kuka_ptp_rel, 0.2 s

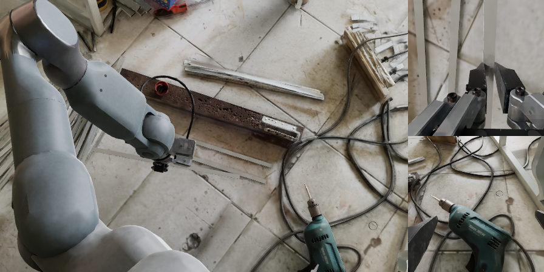R joints -113 71 28 122 13 -14 2, 301 -205 229, 80 14 -58, 16 -99 -3, 101. L joints -1 -30 100 -103 -65 33 -11, 227 297 68, 1 -2 -100, -83 -56 0, 11. Camera 110 35 1441, 17 17 -97, 70 -71 0

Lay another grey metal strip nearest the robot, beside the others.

L: PTP_REL {A1 -1.60, A2 -4.98, A3 2.58, A4 1.48, A5 0.85, A6 -0.46, A7 0.59}
L: GRIP(0.0)
